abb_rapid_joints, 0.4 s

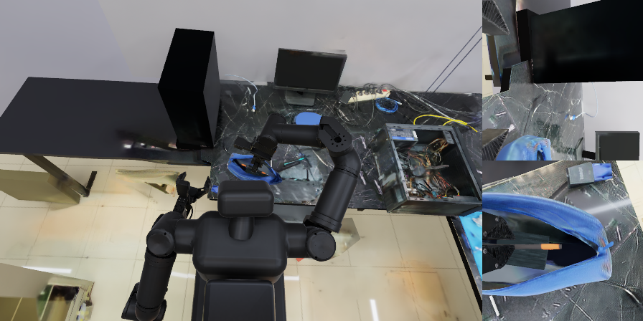R joints 66 -156 -62 -101 -108 60 -2, 417 -50 106, 5 12 -99, 94 -35 0, 8. L joints 46 14 5 -147 12 23 -1, 369 223 118, 95 -15 -28, -15 -99 0, 108. Camera -174 -4 1212, 50 2 -87, 6 -100 1
T_ROB_R: MoveAbsJ [65.8,-155.7,-62.4,-101.4,-107.9,60.0,-2.2], vmax, fine, tool0;
T_ROB_R: g_MoveTo 7.6;
T_ROB_L: MoveAbsJ [46.1,14.1,5.3,-147.0,12.0,22.8,-0.9], vmax, fine, tool0;
T_ROB_L: g_MoveTo 108.0;

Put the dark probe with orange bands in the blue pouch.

T_ROB_R: MoveAbsJ [70.5,-156.5,-60.7,-98.8,-112.5,57.0,-9.3], vmax, fine, tool0;
T_ROB_R: g_MoveTo 0.0;
